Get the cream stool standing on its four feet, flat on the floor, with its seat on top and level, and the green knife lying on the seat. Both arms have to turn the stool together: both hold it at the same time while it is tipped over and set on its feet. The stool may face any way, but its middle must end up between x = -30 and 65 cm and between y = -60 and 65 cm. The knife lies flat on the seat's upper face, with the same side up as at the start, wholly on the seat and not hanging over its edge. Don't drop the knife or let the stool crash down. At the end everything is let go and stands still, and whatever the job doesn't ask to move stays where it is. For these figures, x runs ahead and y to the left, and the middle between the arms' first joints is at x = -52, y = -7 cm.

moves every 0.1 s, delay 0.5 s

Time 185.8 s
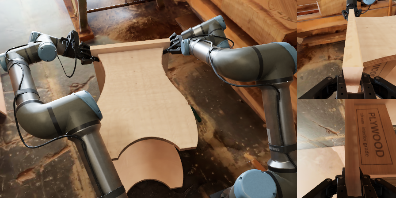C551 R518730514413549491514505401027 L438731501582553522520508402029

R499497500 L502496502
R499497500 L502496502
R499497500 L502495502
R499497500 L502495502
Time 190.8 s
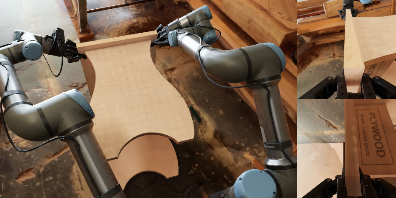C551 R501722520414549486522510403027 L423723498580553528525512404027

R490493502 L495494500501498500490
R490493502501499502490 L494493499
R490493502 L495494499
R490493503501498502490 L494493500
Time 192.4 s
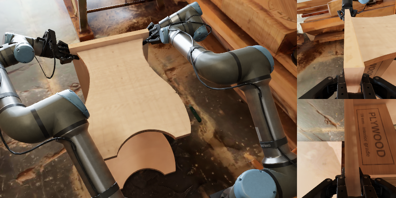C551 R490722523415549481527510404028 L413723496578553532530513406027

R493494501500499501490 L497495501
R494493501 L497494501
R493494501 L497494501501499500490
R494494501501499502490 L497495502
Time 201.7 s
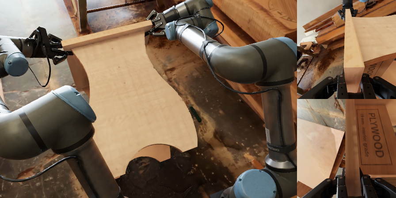C551 R493691501411544486533539414027 L418692471571550550533539414027

R501488492502499502490 L504489495503500501490
R501489493 L504489496
R500490495 L503490497
R500490495 L503490497
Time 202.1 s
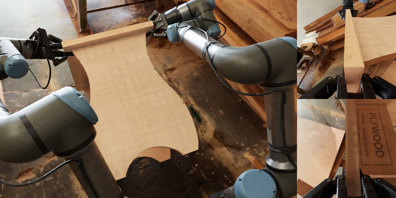C551 R495690498411544488532541415027 L419691467571549551533541415027

R500490495502500501490 L503490497503500500490
R500489494 L503490497
R500490495 L503490497
R499490496502499502490 L502491498
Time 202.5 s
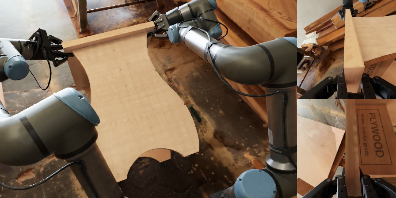C551 R495689496411544488532542415027 L420690466570549551533542415027

R499490496502499502490 L502491498
R499490496502499502490 L502491498
R499490496 L503491498
R499491496 L503491498
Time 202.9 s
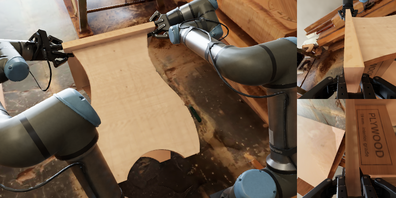C551 R496688495411544488532543415027 L420689464570549552533543416027

R499491496 L503491499502500500490
R499491496 L503491498
R499491496 L503491499
R500491496 L503491498
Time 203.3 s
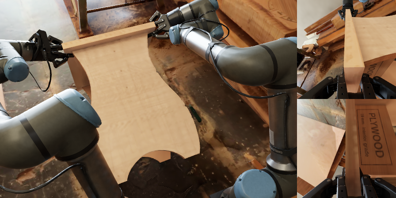C551 R496688494411544488532544416027 L420689463570549552533543416027

R500491496502500502490 L502491499503500500490
R500490496 L502491498
R500491497 L502491499
R499491497 L502491499
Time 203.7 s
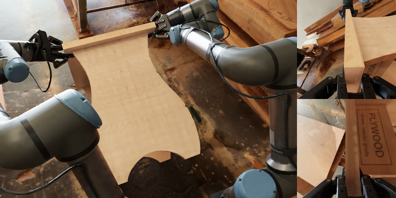C551 R496687493411544489532544416027 L421688463570548552533543416027

R499491498 L502492500
R499491498 L502492500
R499492499 L501492501
R499492499 L501492501
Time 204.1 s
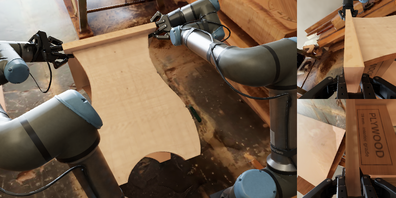C551 R497687492411543489532545416027 L421688462570548553533544416027

R499492499 L501492501
R498492499 L501492501
R499492499 L501492501
R499492499 L501492501
R499492499 L501492501
R499492499 L501492501
R499492499 L501492501
R499492499 L501492501
R500489496 L502490498
R501487493502499502490 L504488495503500501490
R502485489503499502490 L505486491503500501490
R503484487504499502490 L506485489504500501490
R503484486504499502490 L506485489504500501490
R504484485504499503490 L507485488504500501490
R504485485503499503490 L507486488504500501490
R504485484503499503490 L507486487505500501490
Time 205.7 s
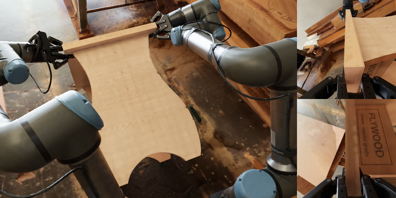C551 R498686490410543489532545417027 L422687460570548553532545417027

R503486487503499502490 L506487489504500501490
R503486486504499502490 L506487489504500501490
R504486486504499502490 L506487488504500501490
R504486484504499503490 L507487486504500501490
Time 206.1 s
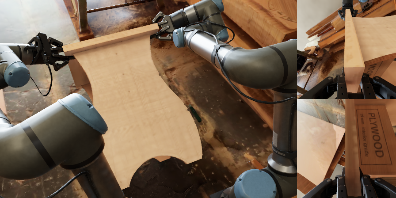C551 R500683485410542490531549419027 L424684455569547555532548418027

R504487486503499503490 L506488488504500501490
R504486486503499503490 L506487489504500501490
R504485486503499502490 L506486489504500501490
R504483485504500502490 L507484488504500501490
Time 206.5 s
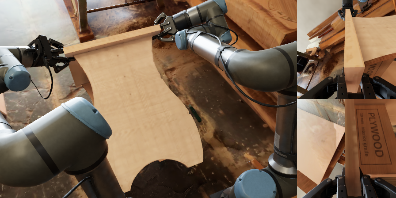C551 R501681481410542491531551420027 L425682450569547556531551420027

R503484487503500502490 L506485490504500500490
R502480490504500502490 L505481493504500500490
R500475493504499502490 L503476495505500500490
R494476496504499503490 L497476499505500501490
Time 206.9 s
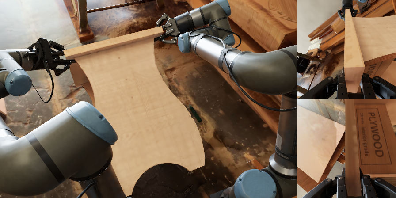C551 R503679476409541492531553421027 L427680446568546557530553421027

R488481500503499503490 L491481502504500501490
R483486503503499502490 L486485505504500501490
R486489503503499502490 L489489504503500500490
R486491503502499501490 L489491504
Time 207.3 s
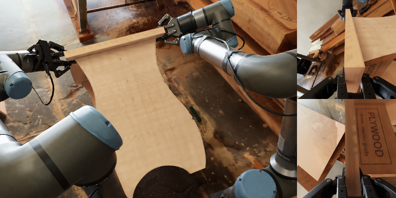C551 R504675473409540493530556423027 L429676443568545558530556422027

R485492503 L489491504502499500490
R482492503501499501490 L485492505
R482492503502499502490 L485492505
R482491503503498502490 L485492505503500501490
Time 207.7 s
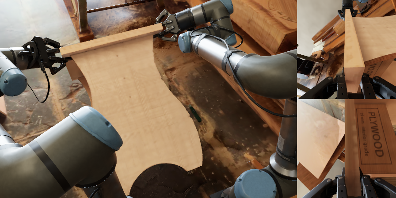C551 R500671473408539494530559425027 L424673443567544560529558424027

R482491503502498502490 L486492504
R483492503 L487492504
R483492503 L486492505
R483493504 L486493506
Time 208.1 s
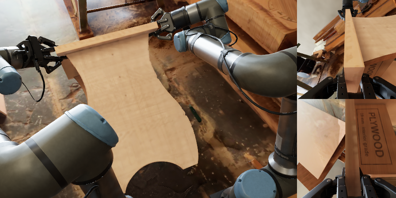C551 R495671474408539494530559425027 L420672444567544560530558425027

R482492505 L485493507502499500490
R482492505 L486493507
R482492504 L486492506
R483492504502499501490 L486492506
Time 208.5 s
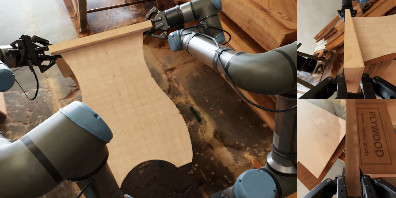C551 R490670476408538493530559425027 L414672445566543561530559425027

R483493504502498501490 L486492506
R483493505502498501490 L486493507
R483493505 L486493507
R483493504 L486493507502499500490
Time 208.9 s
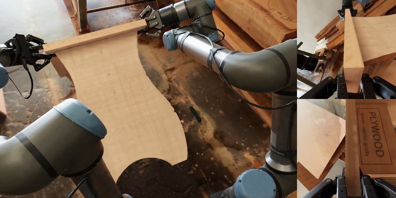C551 R484670478408539493530559425027 L409672447566543561530560426027

R482493504 L486493506
R482493505 L486493506
R482492505 L486492507
R483492505 L486492507
